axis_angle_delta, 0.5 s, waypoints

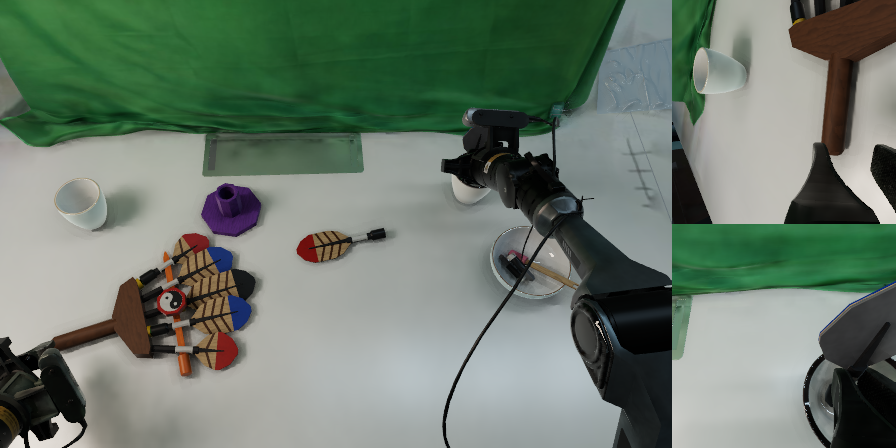R 569 -234 87, 68 4 -74, -1 -100 -6, 10. L 247 394 64, 76 -1 -65, -63 -29 -73, 34. Camera 12 15 824, 51 -2 -86, -1 -100 2

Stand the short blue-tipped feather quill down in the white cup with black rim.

right position: -0.3 0.3 -1.2; rotation: 0.24 0.97 -0.05 1.5; gripper: 0.0
left position: 0.0 0.0 -0.1; rotation: 0.26 -0.34 0.90 0.2; gripper: 3.4
